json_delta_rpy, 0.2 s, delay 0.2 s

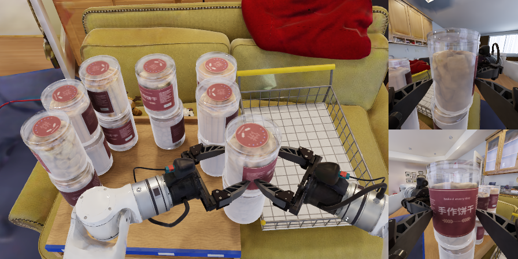R 391 -128 385, 51 86 -1, 86 -51 -1, 87. L 396 -57 383, 38 -92 -2, -92 -38 1, 87. Camera 4 -1 966, 65 4 -76, 1 -100 -4

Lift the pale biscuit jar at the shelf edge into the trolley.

{"right": {"position": {"x": 16.3, "y": -44.8, "z": 0.6}, "rotation": {"roll": 0.1, "pitch": -0.4, "yaw": -2.3}}, "left": {"position": {"x": 18.6, "y": -44.6, "z": 0.5}, "rotation": {"roll": 0.0, "pitch": -0.2, "yaw": -2.2}, "grip": 0.99}}
